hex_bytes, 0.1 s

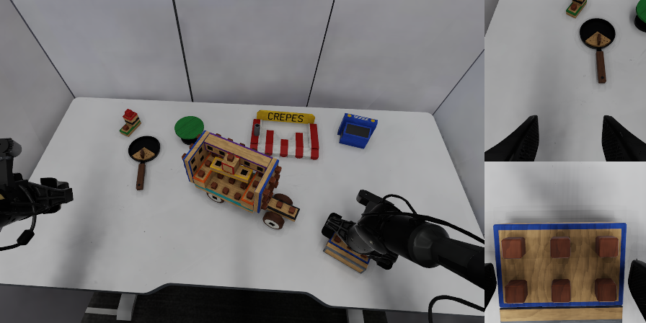R 255 653 219, 15 97 21, 84 -1 -54, 98. L -338 444 242, -7 77 63, 100 1 10, 46. Camera 695, 0 83 56, 100 0 0

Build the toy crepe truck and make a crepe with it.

8037FF830800800800008800800800800800800851
